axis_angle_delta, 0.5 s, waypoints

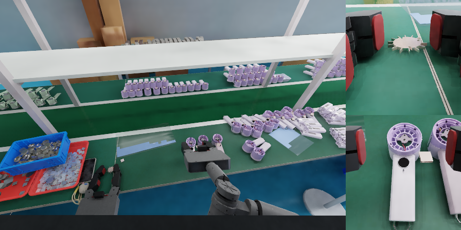R 656 -120 127, 79 7 -60, 8 -100 -1, 106. L 566 380 22, 99 10 -10, 9 -99 -5, 62. Base. Camera 132 1 847, 74 1 -68, 0 -100 0

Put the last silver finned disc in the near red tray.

right position: 0.0 0.0 0.0; rotation: -0.43 -0.10 -0.90 0.7; gripper: 10.6
left position: -0.2 0.2 -0.1; rotation: 0.38 0.85 0.37 0.5; gripper: 1.4
base: 0.0 0.0 0.0
